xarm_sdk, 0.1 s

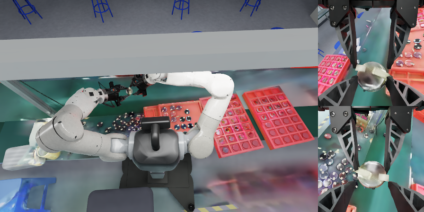R 367 128 403, 6 65 -75, 89 30 33, 51. L 357 166 401, 44 -69 -57, -89 -30 -34, 38. Camera -195 0 1253, 46 -3 -89, -6 -100 0
right.set_servo_cartesian([366.8, 127.7, 403.1, 156.2, -34.6, 122.5])
right.set_gripper_position(527)
left.set_servo_cartesian([357.1, 166.3, 400.6, -149.1, -48.8, -95.9])
left.set_gripper_position(396)

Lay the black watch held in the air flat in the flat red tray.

right.set_servo_cartesian([366.2, 134.3, 408.0, 155.8, -34.5, 122.7])
right.set_gripper_position(534)
left.set_servo_cartesian([358.6, 162.4, 404.5, -148.9, -48.4, -96.1])
left.set_gripper_position(0)
